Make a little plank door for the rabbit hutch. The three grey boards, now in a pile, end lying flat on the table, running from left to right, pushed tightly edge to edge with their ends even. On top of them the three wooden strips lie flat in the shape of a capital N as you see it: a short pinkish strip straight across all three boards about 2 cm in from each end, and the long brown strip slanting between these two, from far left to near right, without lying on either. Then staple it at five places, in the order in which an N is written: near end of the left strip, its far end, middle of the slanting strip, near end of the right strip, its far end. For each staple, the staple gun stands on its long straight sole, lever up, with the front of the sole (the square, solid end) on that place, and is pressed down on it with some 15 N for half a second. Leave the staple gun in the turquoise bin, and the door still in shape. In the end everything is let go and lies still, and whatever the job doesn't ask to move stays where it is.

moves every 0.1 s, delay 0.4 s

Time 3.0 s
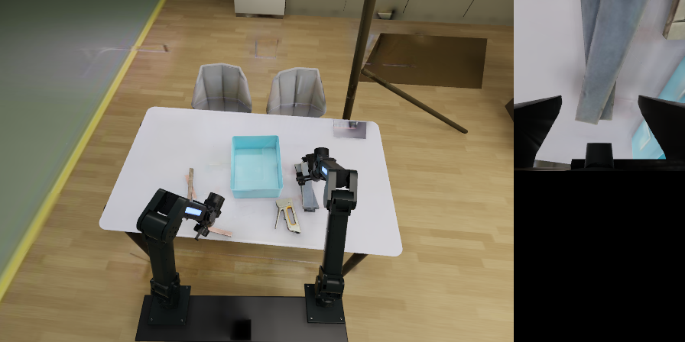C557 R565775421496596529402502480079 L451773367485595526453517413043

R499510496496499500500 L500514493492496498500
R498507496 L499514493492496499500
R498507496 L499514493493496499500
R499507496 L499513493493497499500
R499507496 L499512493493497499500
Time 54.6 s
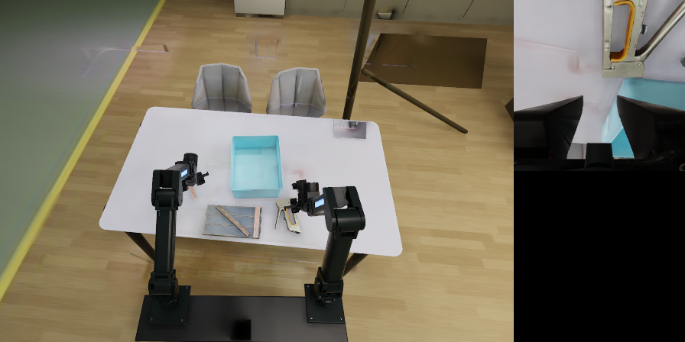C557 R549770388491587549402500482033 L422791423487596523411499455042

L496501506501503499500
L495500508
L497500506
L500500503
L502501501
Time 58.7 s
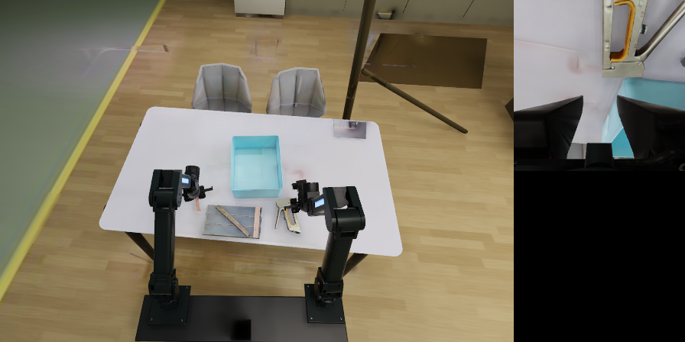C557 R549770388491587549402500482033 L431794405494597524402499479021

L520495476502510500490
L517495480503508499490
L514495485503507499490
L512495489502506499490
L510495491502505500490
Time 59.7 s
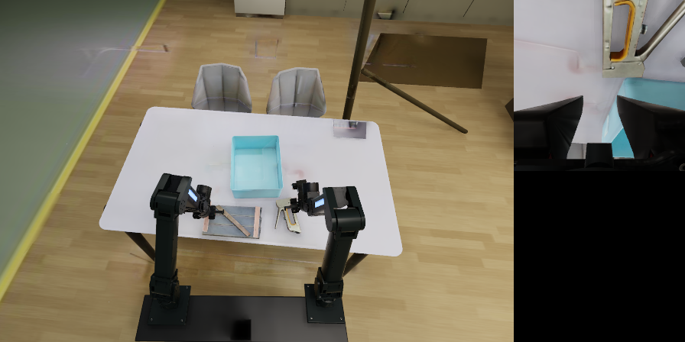C557 R549770388491587549402500482033 L445792384500597525400499504021

L504505497
L503504498501501500490
L502501500
L502499501
L502499501
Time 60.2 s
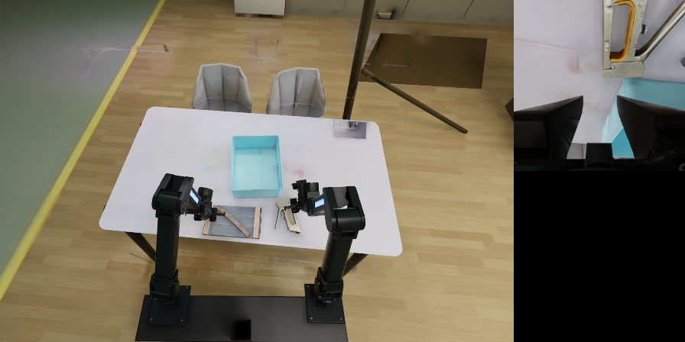C557 R549770388491587549402500482033 L446794383501597526400499505021

L501499501
hold
hold
hold
hold
L501501500
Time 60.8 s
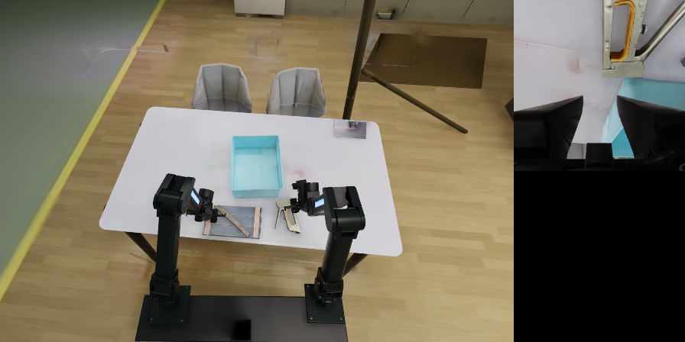C557 R549770388491587549402500482033 L447795382501596526400499506021

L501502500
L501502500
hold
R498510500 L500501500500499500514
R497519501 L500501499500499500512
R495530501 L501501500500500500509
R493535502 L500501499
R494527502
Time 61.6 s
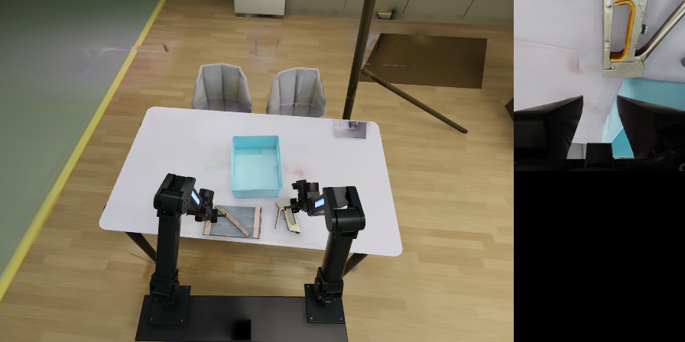C557 R549771388491587549402500482033 L447795382501596527400499506021

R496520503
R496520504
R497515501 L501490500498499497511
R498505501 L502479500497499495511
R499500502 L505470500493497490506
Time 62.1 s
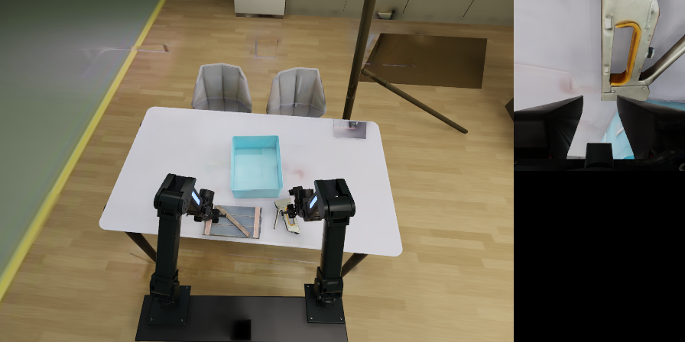C557 R547784389491587548402500482033 L447796382501596527400499507031

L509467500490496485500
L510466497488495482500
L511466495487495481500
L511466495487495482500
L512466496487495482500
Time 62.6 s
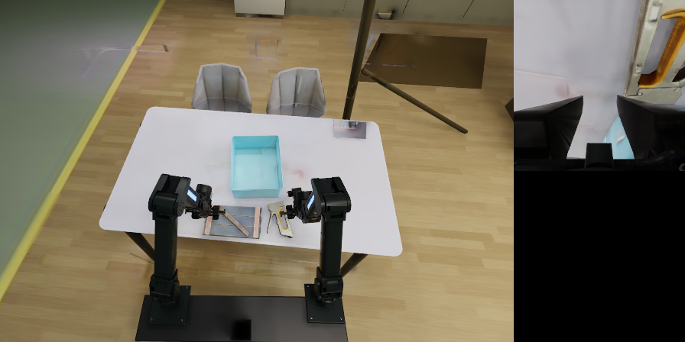C557 R547788389492587549402501482033 L449786383511597521401511503042

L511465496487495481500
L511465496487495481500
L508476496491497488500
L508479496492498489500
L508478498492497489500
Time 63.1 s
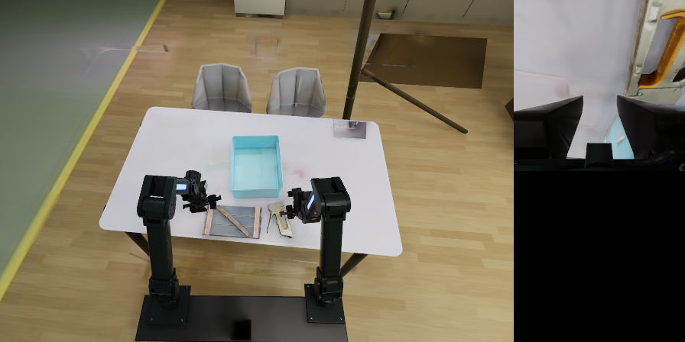C557 R546788389492587549402500482033 L453772383535593507407535491042

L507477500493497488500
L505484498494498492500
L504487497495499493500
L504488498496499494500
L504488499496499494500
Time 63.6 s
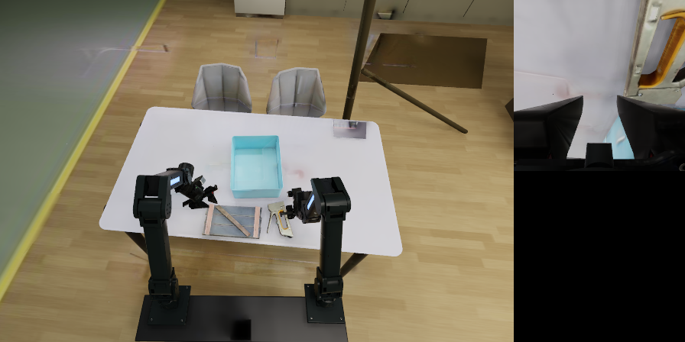C557 R546788389492587549402500482033 L456760383554584498418553480042

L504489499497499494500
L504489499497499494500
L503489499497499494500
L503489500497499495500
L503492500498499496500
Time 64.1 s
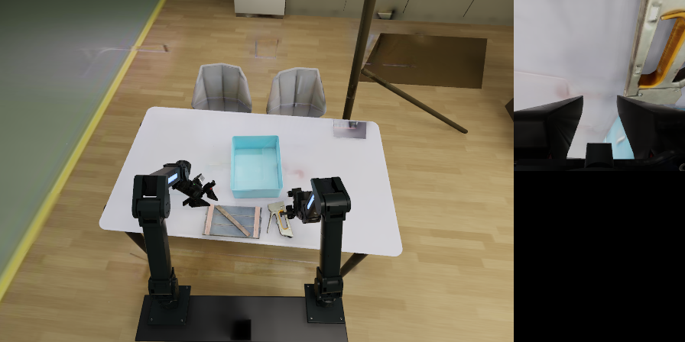C557 R546788389492587549402500482033 L458756382560580495422557475042

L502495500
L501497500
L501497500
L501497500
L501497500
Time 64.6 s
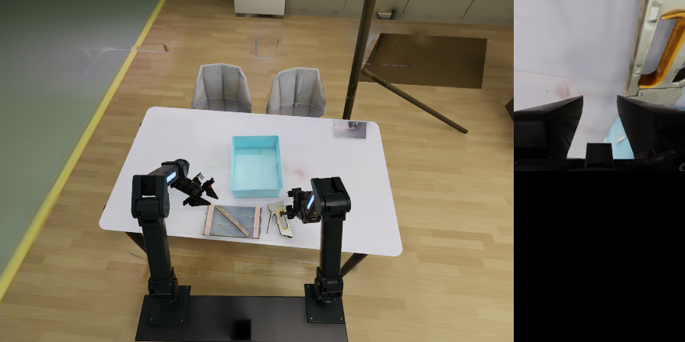C557 R546788389492587549402500482033 L458753382565576494426561471042

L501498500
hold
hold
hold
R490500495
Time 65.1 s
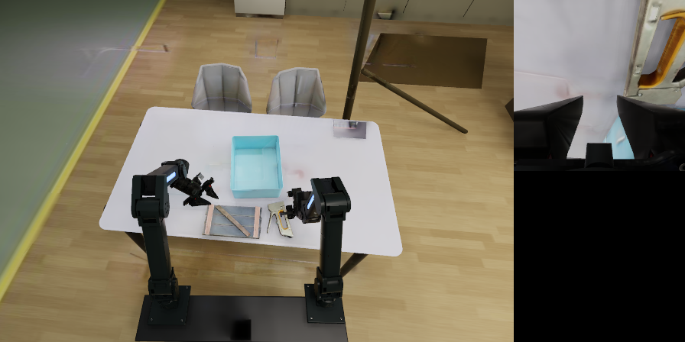C557 R546788389492587549402500482033 L459753382566575494427562471042

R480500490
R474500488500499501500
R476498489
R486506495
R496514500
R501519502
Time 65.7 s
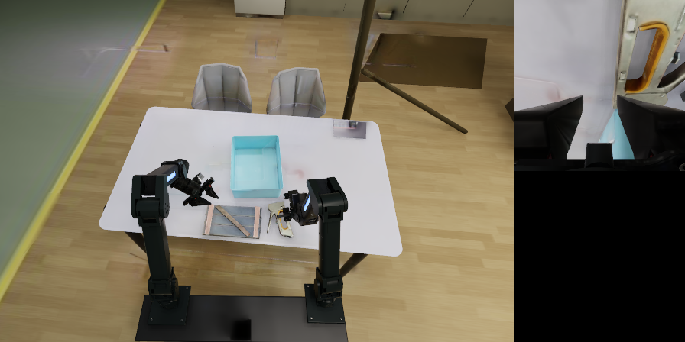C557 R541789386491587548402500481033 L459752382566575494427562471042

R501519503
R501517504
R501514503
R501507503
R501502503
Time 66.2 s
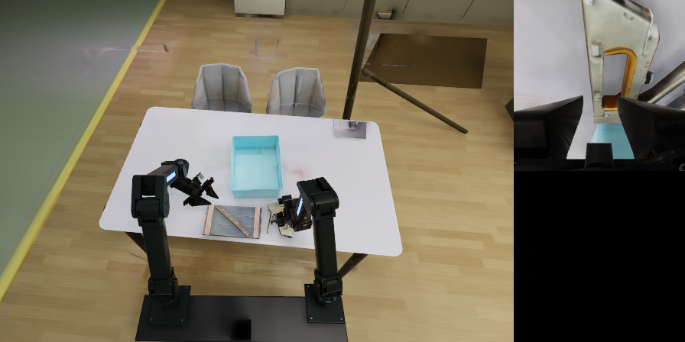C557 R536796383490587548402500481033 L459752382566575494427562471042

R501499503
R501499502
R501499501501500500466
R501500501501500500466
R501500501500500500481
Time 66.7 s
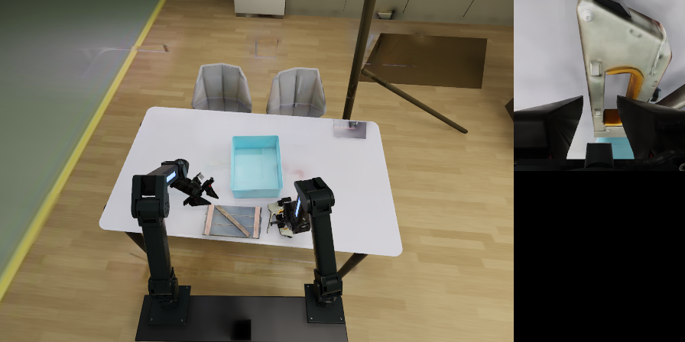C557 R536799384490587548402500481033 L459752382566575494427562471042

R500500500500500500487
R500500500500500500487
R500500500500500500487
R500488500
R500475500
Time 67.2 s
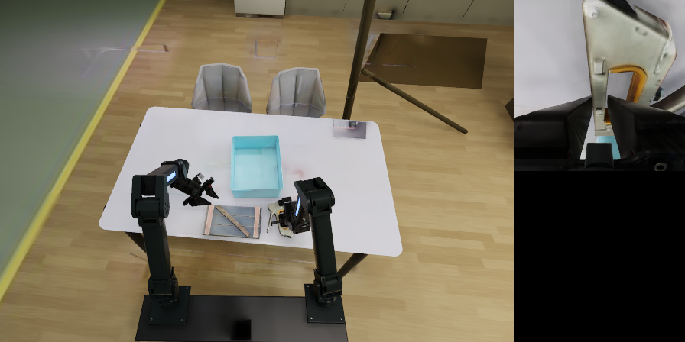C557 R536799384491587549402500481014 L459752382566575494427562471042

R490459501499501504490
R479448506501501509490
R466461504499502514490
R458479499495502518490
R464491497495501516490
R463490501496502516490
R459486505497503518490
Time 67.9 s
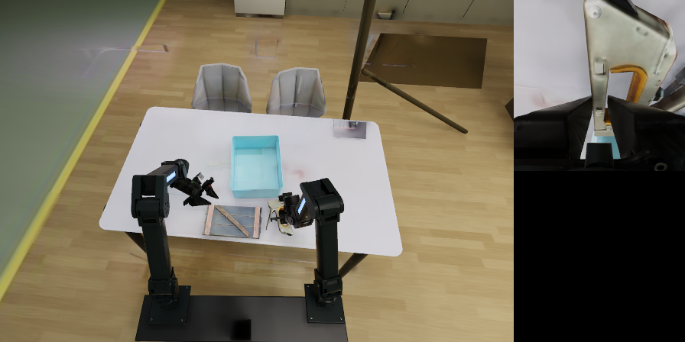C557 R533784382487588545402494484013 L459752382566575494427562471042

R464486507499502516490
R461488503497501517490
R458489502496502518490
R463488503497502517490
R460486503497501518490
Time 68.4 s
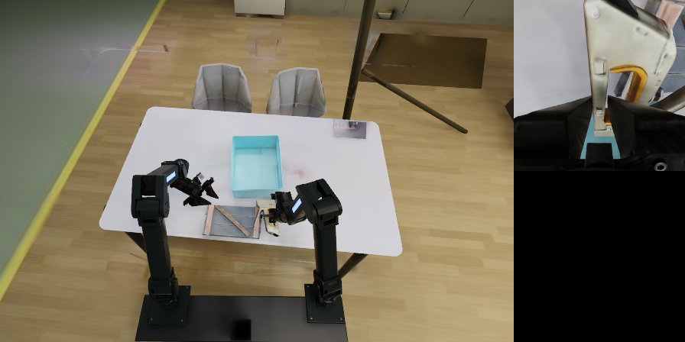C557 R518783379469588535405471490013 L459752382566575494427562471042

R456485504497502519490
R461486505499501517490
R460484503499500518490
R462485504498501518490
R463484505499501517490
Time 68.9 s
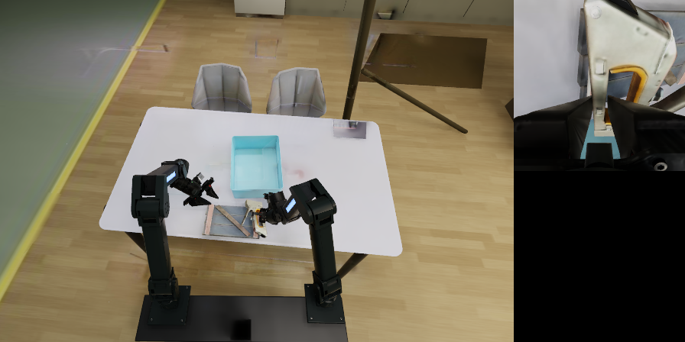C557 R506783376456585528411455498013 L459752382566575494427562471042

R469484505500500514490
R473484506501499512490
R476485506502499511490
R477485505502498511490
R478485505502498511490
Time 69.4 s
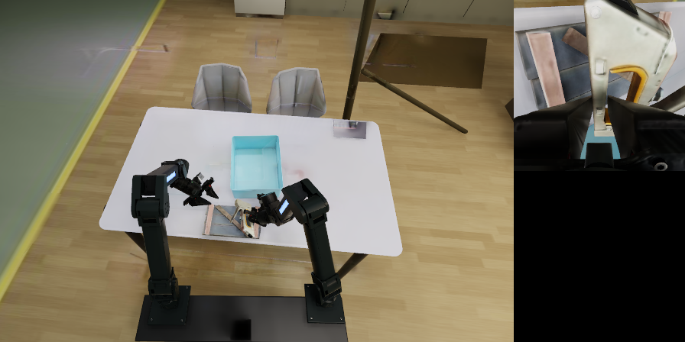C557 R493781374442578524421439507013 L459752382566575494427562471042

R480485505503498510490
R480485506503498509490
R480485505503498509490
R480485505503498510490
R483485505503497509490
